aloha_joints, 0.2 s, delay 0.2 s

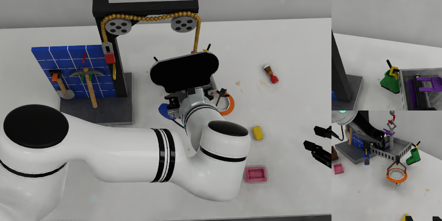R joints -7 71 57 89 -44 30 -102, 308 -238 142, 56 59 -59, 73 -69 0, 30. L joints -77 -120 -27 -64 -23 75 69, 431 -5 124, 64 4 -77, 16 -99 7, 10. Camera 102 53 794, 39 -2 -92, -6 -100 0
[-1.339, -2.103, -0.472, -1.121, -0.409, 1.311, 1.207, 0.17, -0.119, 1.234, 1.003, 1.558, -0.774, 0.520, -1.773, 0.48]

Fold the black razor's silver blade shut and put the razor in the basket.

[-1.340, -2.102, -0.467, -1.119, -0.409, 1.308, 1.203, 0.37, -0.119, 1.234, 1.003, 1.558, -0.774, 0.520, -1.773, 0.48]
